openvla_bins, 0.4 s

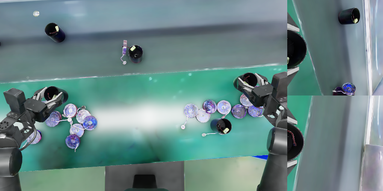R 400 -63 764, -20 -64 74, 97 -26 3, 61. L -344 -9 758, 32 -62 72, 94 29 -16, 61. Camera 866, 0 -10 -99

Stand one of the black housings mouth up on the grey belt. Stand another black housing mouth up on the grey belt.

125 46 157 128 130 138 48 125 43 157 142 105 110 48
